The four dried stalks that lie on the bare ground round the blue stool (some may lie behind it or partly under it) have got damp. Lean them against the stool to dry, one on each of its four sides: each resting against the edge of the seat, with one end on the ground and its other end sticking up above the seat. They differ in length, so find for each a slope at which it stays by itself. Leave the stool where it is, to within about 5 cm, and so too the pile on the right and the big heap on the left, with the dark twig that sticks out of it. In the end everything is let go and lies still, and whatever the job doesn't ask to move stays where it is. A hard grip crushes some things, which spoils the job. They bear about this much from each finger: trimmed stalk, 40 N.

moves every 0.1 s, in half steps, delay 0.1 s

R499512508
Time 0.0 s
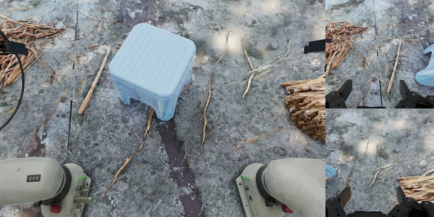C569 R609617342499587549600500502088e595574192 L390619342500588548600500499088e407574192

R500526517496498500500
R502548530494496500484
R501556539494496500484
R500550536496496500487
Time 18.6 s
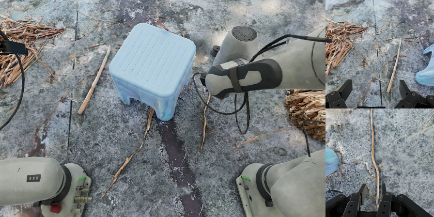C569 R552699347499600499595501468034e586550273 L390619342500588548600500499088e407574192

R498508493503500497500
R500504496
hold
hold
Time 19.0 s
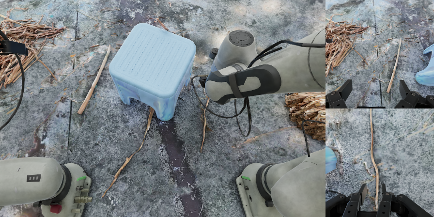C569 R551700347500600500595500468034e585550274 L390619342500588548600500499088e407574192

hold
R501518498
R501534498
R501548498
R498546499
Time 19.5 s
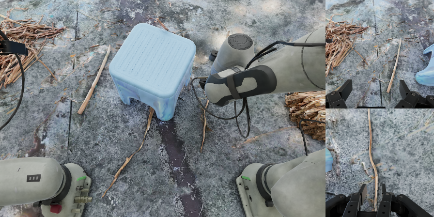C569 R552707346500600500595500468034e582552279 L390619342500588548600500499088e407574192

R497536501
R497534503
R499528502
R499522502
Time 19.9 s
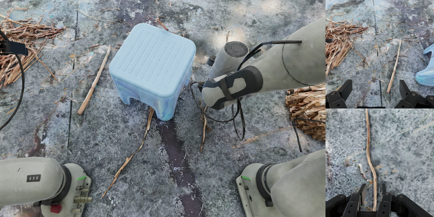C569 R552713346500600500595500468034e579554284 L390619342500588548600500499088e407574192

R499514502
R497510501
R497510501499498502467
R497508501499498502467
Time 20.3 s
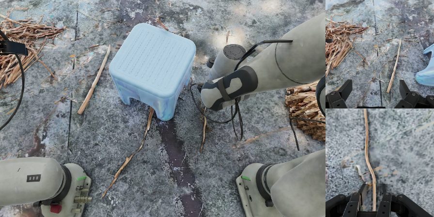C569 R552715346500600500595500468031e578555286 L390619342500588548600500499088e407574192

R499504502500500500470
R500500500500500500479
R501500498500500500488
R500500500500500500493
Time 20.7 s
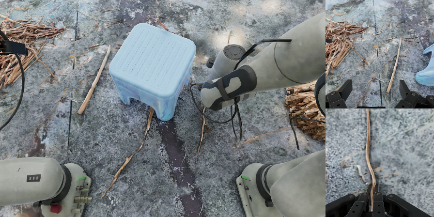C569 R552715346500600500595500468006e578556287 L390619342500588548600500499088e407574192

R500500500500500500495
R500500500500500500495
R500488500500500500495
R500476500
R501452498
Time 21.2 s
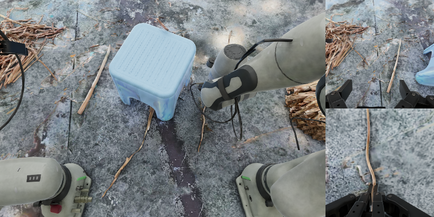C569 R552713346499600500595501468005e580554284 L390619342500588548600500499088e407574192

R501438496
R501430496
R501432496
R501452496
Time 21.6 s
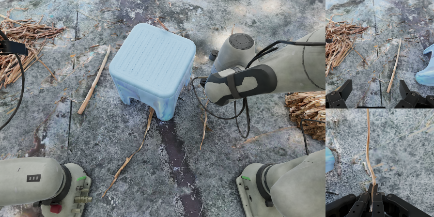C569 R552698346499600500595501468005e586550273 L390619342500588548600500499088e407574192

R501468496
R501490498
hold
hold
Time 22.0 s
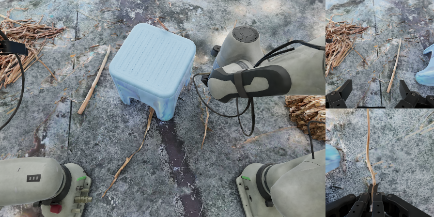C569 R552695346499600500595501468005e588548269 L390619342500588548600500499088e407574192

hold
R503496503499496502496
R506488507500492504496
R513474511500482511496
R517462511498474516496
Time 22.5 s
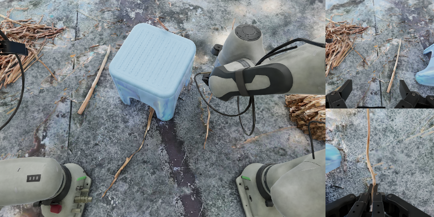C569 R553693347496600500597504476005e590548267 L390619342500588548600500499088e407574192

R523456513499472521496
R521456512501470520496
R520456509503468520496
R519456505503468520496
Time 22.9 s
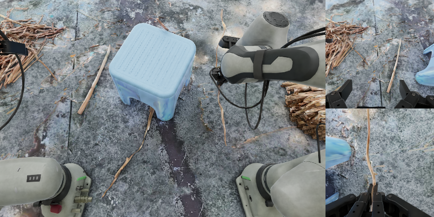C569 R558684350483598499598517499005e596547261 L390619342500588548600500499088e407574192

R520454503503470520496
R519456501503470520496
R518458498505470521496
R518460496507470522496
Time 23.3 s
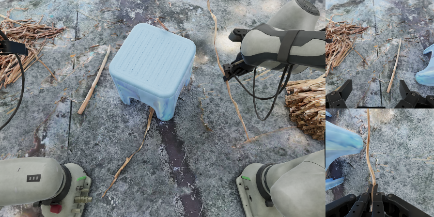C569 R562674351469595496592531522005e602547255 L390619342500588548600500499088e407574192

R515460493508470520496
R514462490508470520496
R511466487510470521496
R513470483510470521496
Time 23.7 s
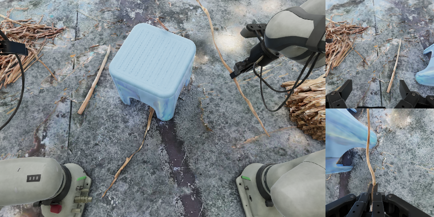C569 R566666348455589493577543547005e608548250 L390619342500588548600500499088e407574192

R508474479510470521496
R504478478512470519496
R501484475512470519496
R498490470512472519496
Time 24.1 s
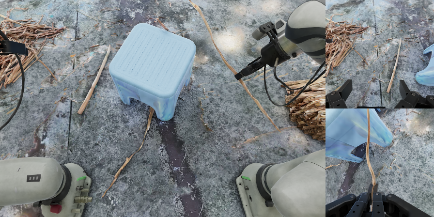C569 R567662343446584490560547565005e612549246 L390619342500588548600500499088e407574192

R492502465515472518496
R486510463515472516496
R473526456515470516496
R470534459516472514496
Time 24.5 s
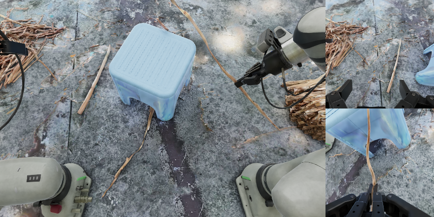C569 R565664335439578485538545581005e616550244 L390619342500588548600500499088e407574192

R480526473510486508496
R483522483507492505496
R481518482508488507496
R478526479507490505496
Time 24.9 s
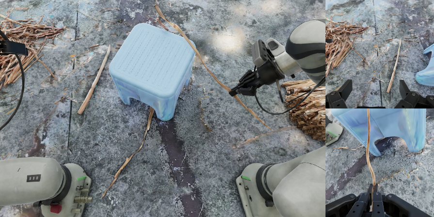C569 R560669329437576483526542587005e617550244 L390619342500588548600500499088e407574192

R485524488506492502496
R488516491505494504496
R491510495
R493510495502498501496
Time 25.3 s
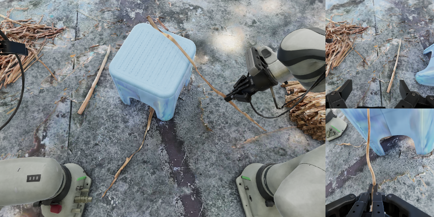C569 R558673327436575482522540589005e617550246 L390619342500588548600500499088e407574192

R493508495502496501496
R491510495504496501496
R491512495
R491512495502498501496
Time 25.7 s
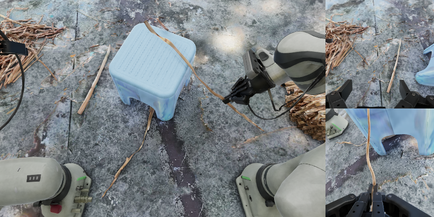C569 R556676325436575482519538590005e617550247 L390619342500588548600500499088e407574192

R494508498
R497504501
hold
hold
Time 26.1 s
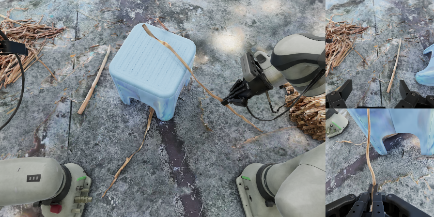C569 R556676325437575481518538591005e617549248 L390619342500588548600500499088e407574192

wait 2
R497502501
R498506499
R499510497
R498512495
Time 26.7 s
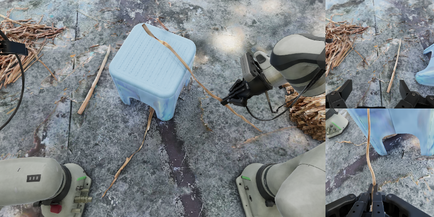C569 R555678324436575481518538591005e616549249 L390619342500588548600500499088e407574192

R497508497
R498506499
R499504502500498500528
R499504502500498500528
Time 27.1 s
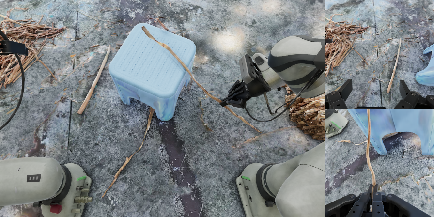C569 R555679324437575481518538591007e616549250 L390619342500588548600500499088e407574192

R499502502500500500526
R500500500500500500517
R508490501500500500512
R516480504
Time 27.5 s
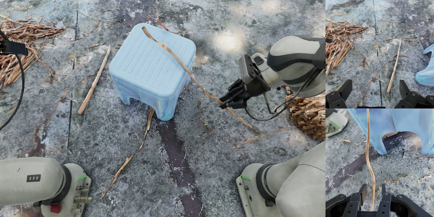C569 R555679325437575481518538591034e616549249 L390619342500588548600500499088e407574192

R538456507500500500507
R552440510
R550442510
R538456507
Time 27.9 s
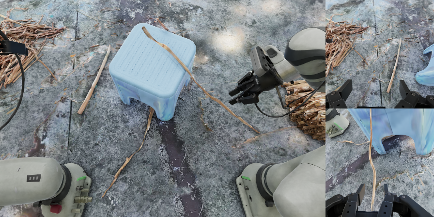C569 R565667327436575482518537591041e619551242 L390619342500588548600500499088e407574192

R516484502
R504494500
hold
hold
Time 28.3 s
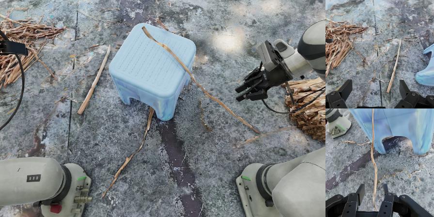C569 R566666327437575481518538591041e620552239 L390619342500588548600500499088e407574192

hold
hold
R492486497501504496500
R482474498500506494500
R462446494503512486500
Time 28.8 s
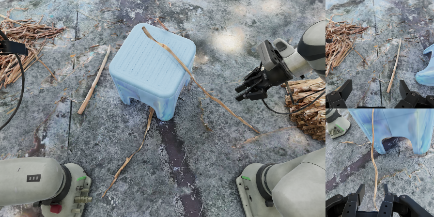C569 R564663327438576483521537591041e620553234 L390619342500588548600500499088e407574192

R448428491503516480500
R434420482507522475500
R432428477505524474500
R437452479505524476500
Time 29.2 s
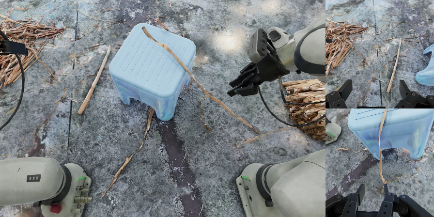C569 R549646324451587496542527586041e621559219 L390619342500588548600500499088e407574192

R441464481503524480500
R454478485503518486500
R450482480505520487500
R442486477506526485500
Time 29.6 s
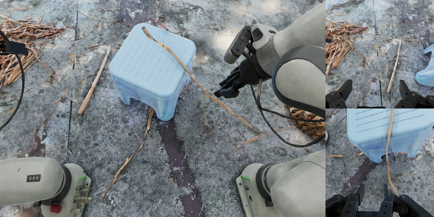C569 R540641321461592504556521580041e618562212 L390619342500588548600500499088e407574192

R454492479505520487500
R455502477504520489500
R449508477507526488500
R453508478507518488500
